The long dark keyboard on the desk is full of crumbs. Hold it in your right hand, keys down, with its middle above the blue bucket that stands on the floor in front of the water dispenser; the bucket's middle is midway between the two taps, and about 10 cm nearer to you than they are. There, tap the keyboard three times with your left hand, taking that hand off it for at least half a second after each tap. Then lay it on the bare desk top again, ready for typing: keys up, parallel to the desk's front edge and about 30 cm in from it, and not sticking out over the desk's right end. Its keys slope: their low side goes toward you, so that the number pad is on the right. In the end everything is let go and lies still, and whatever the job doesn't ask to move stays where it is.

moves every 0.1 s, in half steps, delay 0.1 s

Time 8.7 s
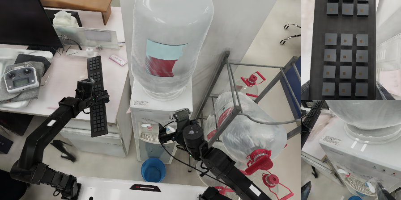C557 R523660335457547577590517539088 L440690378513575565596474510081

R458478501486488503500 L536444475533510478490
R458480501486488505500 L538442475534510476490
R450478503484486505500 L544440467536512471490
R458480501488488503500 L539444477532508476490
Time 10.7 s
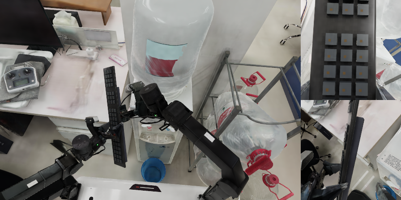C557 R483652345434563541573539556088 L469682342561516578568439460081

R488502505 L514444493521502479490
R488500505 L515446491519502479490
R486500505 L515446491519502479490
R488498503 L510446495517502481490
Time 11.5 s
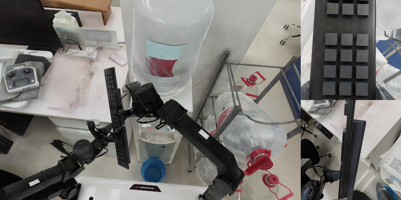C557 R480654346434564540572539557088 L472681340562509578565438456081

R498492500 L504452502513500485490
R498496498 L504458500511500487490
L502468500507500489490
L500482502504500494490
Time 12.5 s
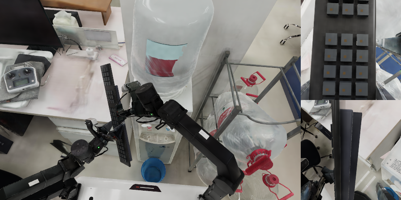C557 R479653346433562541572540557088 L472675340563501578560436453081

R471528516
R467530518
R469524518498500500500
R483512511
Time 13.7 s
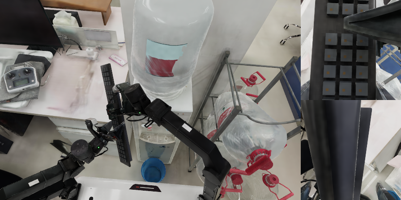C557 R469663352433564539572541556088 L473675340563501578560436452081

R494504504
hold
hold
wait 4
R500500500500500500460
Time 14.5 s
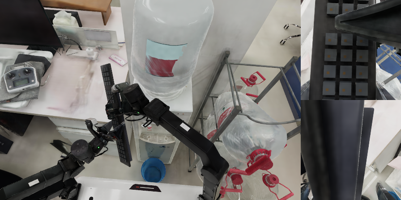C557 R469663352434564539572541556088 L473675340563501578560436452081

R500500500500500500460
R500500500500500500460
R500500500500500500460
R500500500500500500460
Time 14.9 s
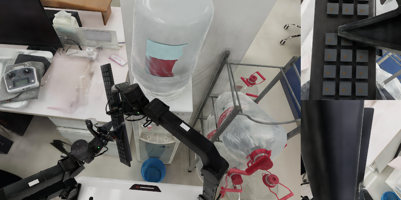C557 R469664352434564539572541556028 L473675340563501578560436452081

R500500500500500502473
R500500500500500502473
R500500500500500500473
hold
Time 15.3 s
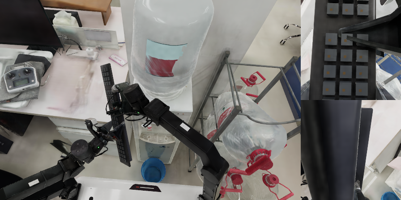C557 R469664353434563540572541556028 L472675340563501578560436452081

hold
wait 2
L500500500500500500514
L500500498500500500508
L489500487500502502506
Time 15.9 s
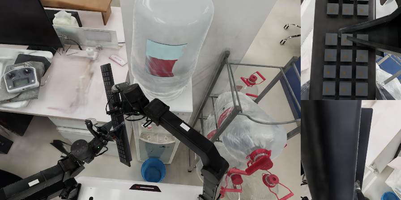C557 R469664352434565539573541555027 L472673341562499578560436452087

R498494502 L480512473498502506500
R506496502506502500490 L463516460495506512500
R514498499510502495490 L451528457492510523500
R508484493508498499490 L462560473482506529500
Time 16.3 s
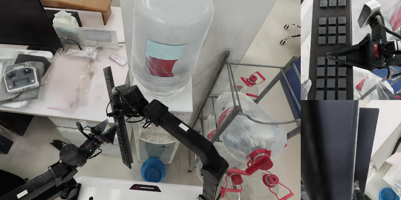C557 R471669352439568540576537554026 L464665334564491577556438446088

R514474477516496495490 L462564479478510536500
R528482464523494484490 L449556481479512540500
R537490459528494476490 L449550481479516542500
R542496465530496474490 L459556481475520540500
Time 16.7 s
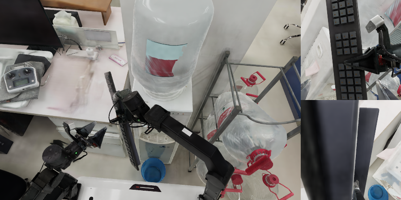C557 R476670346446571545578522559026 L454665331567504574565448444088

R542496471532496474490 L465550484474520536500
R538496475532496472490 L469544484476520532500
R535494478532496472490 L471540486478520528500
R535496480532498472490 L473538486478520526500
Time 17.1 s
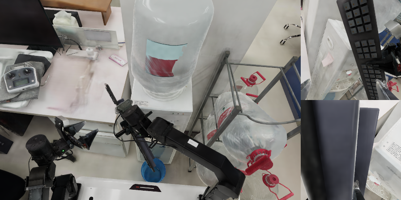C557 R483673339459573555577495563026 L445665331570522568570461440088

R537498485532498470490 L477534484478520524500
R535498490534500470490 L479530481479518521500
R534496492534500470490 L484528477481518519500
R534494494536500469490 L488524477481520517500
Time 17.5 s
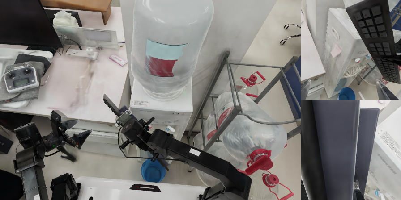C557 R489676335472570566571469563026 L439665331570539560571473435088

R534494498536500469490 L494522476479520517500
R534494500536502467490 L494522474479516519500
R532494502536502467490 L498522472479516519500
R532494502538502465490 L500520472477516518500
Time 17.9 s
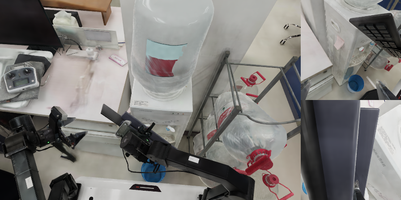C557 R494680332483563576561446558026 L436664331568552552567486427088

R534494504538504465490 L504522472477516516500
R534492506540504465490 L508522469477516516500
R535490508540504463490 L514522469477518516500
R533488508540504463490 L516524467475518516500
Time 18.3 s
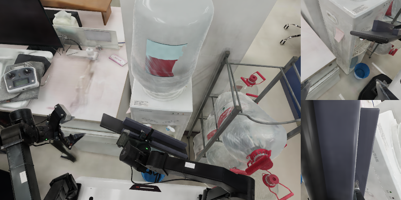C557 R497683330492552585546426549026 L435664330564564544560495420088

R531488510539506461490 L520528467475518516500
R531492510539506461490 L524528464475518518500
R531492510539506459490 L528530464477518518500
R531490508539506459490 L530534466475516516500
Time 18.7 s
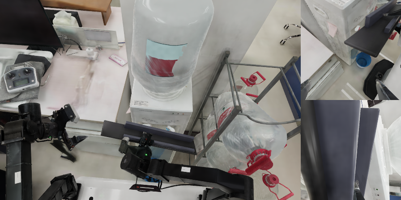C557 R500686331498537593528411536026 L440665328559573534548502412088

R529488508539506461490 L536538465475516514500
R527488508536508465490 L534538468475516514500
R522484506528510474490 L524534470477510512500
R518482505521510481490 L516534473477506510500
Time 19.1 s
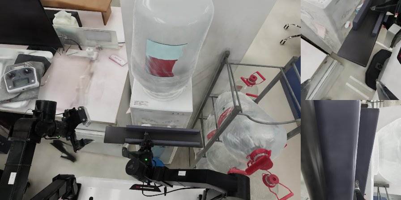C557 R502688332501519598510402519026 L447667327556579525536504407088

R518484503515510483490 L514534473478506507500
R518490503511508485490 L510534473478504506500
R516492503509508487490 L508534471478504506500
R516494503509508489490 L506534472476504508500
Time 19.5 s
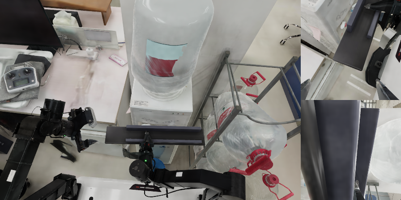C557 R503687332502513599504401513026 L450668327556580522531504405088

R514494501509508489490 L506536472476504508500
R514494501507508489490 L504534474478502507500
R512494501505506490490 L500532474478502507500
R510496501503506492490 L494532472478500507500
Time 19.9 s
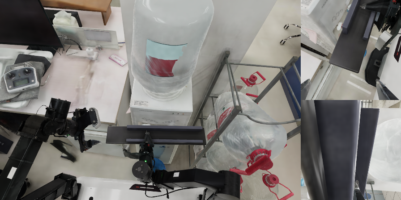C557 R503687332504509600501400509026 L453669327556580519527504404088

R510498499502504494490 L492530472478498507500
R510498499502504496490 L490528473480498507500
R508496499 L490528473480498507500
R506496500 L490528473480498507500
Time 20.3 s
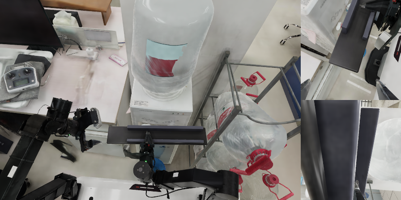C557 R504687332505508600500400508026 L453669327556581519527504404088

L490528471478498507500
L492522476482498505500
L495514484488498503500
L497508490494498502500
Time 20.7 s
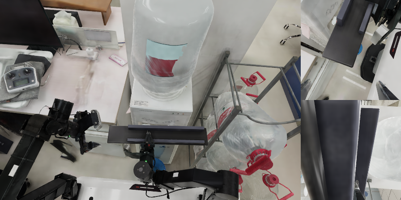C557 R504687332506507600499400508026 L452672324554583513528497404088

L498504494
hold
hold
hold
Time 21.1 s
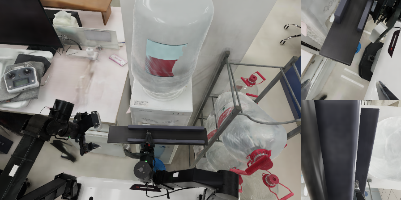C557 R505687332506507600499400507026 L452672323553584512528496404088

hold
L512502503500500500460
L526502506500500500460
L547506513500500498460
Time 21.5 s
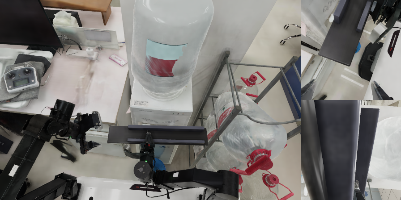C557 R505687332506507600499400507026 L454673323553584511527496404055

L559510516502498498460
L562520520502496500464
L560526522502496500480
L546542523
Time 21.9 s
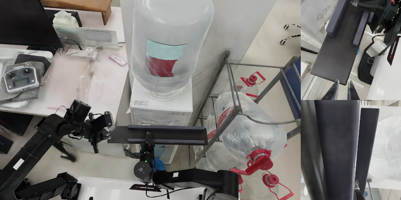C557 R505687332506507600499400507026 L466677325552584510527495404004

L533552520
L519550517
L511544515
L507538512
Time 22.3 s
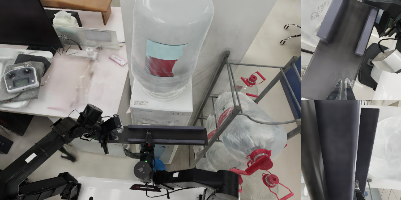C557 R505687332506507600499400507026 L469687327552585511528495404004

L505534512
L503518510
R496494500500500506490 L500508506
R494492500501500508490 L498482502
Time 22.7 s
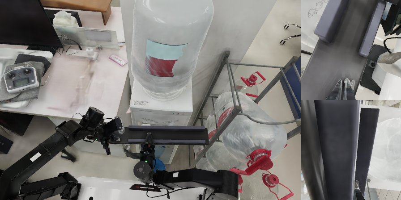C557 R505688332507508599495400508026 L470691328554584512528495404003

R496492500501498508490 L498460498
R498494500 L498452494
L498456494
R500508500497500492490 L500472496
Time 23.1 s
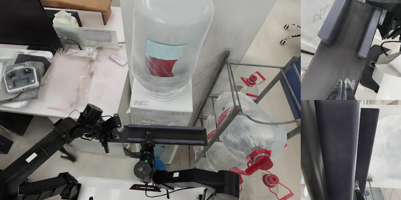C557 R504686332506507600502400507026 L469683328553584512528496404003

R500506500497500492490 L500486498
R500504500 L500502500
L502510502
L502528506
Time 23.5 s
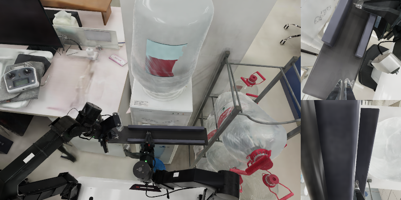C557 R504687332506508599498400508026 L469683327552584511528495404003

L505538508
L505538510
L505534512
L505518510
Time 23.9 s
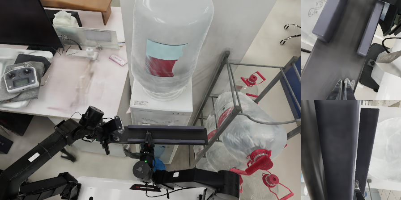C557 R505688332506509599495401509026 L470691328553584511528495404003

R500496500503500508490 L502506506
R498494500503500510490 L500482500
R498494500503500508490 L498460498
R498496500 L496454494
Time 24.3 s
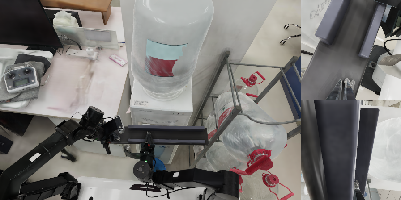C557 R504686332506508600501400508026 L470688328553584512528496404003

L498456494
R502508500497500492490 L498472494
R502506500497500492490 L500486498
R502504500 L500502500
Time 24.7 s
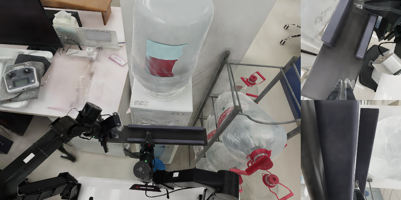C557 R504687332506508599499400508026 L469682327553584512528496404003

L502508504
L502526506
L505540508
L505540510
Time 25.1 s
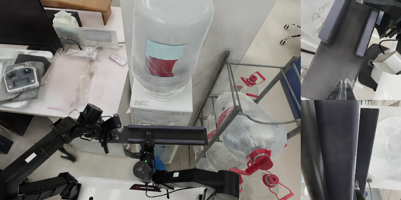C557 R504687332506508599499400508026 L469688327552585511528495404003

L507534510
L505518508
R498496500503500508490 L502506506
R496492500503500510490 L498480502
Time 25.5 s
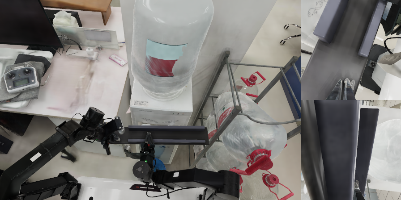C557 R505688332507509599494401509026 L470691328553584512528495404003

R498492500503500508490 L498460498
L496444494
L497438492
R502508500497500492490 L500462494
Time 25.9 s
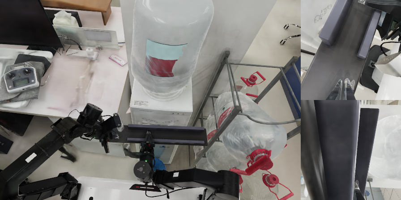C557 R504686332506507600502400507026 L470681328553584513528497404003

R502506500497500492490 L500488496
R500504500
hold
hold
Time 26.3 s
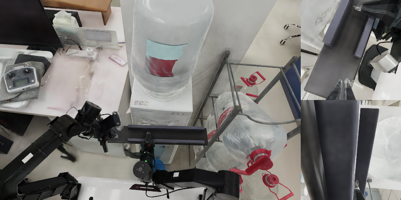C557 R504687332506508599499400508026 L469680327553584512528496404003

hold
hold
hold
hold
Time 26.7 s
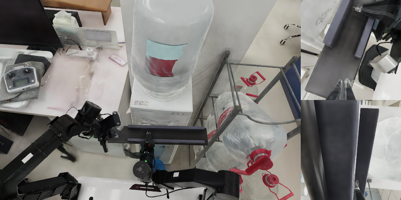C557 R504687332506508599498400508026 L469680327553584512528496404003

L480492501500496498540
L462484501500494498540
R500498498498500504490 L446476498500492496540
R498496498495500508490 L442474496500492494540
